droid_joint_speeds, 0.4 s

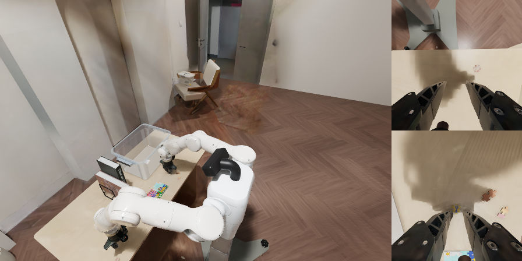R joints 3 -88 -83 -42 -99 -1 -51, 537 -188 12, 0 0 -100, -100 -5 0, 27. L joints -32 -62 91 -84 26 -36 2, 420 361 72, 0 0 -100, -8 100 0, 39. Camera -158 501 1169, 43 -67 -61, -84 -54 0

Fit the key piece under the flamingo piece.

[-0.03, 0.00, 0.00, 0.05, 0.01, 0.00, -0.03, 0.83, 0.00, 0.00, 0.00, 0.00, 0.00, 0.00, 0.00, 0.54]
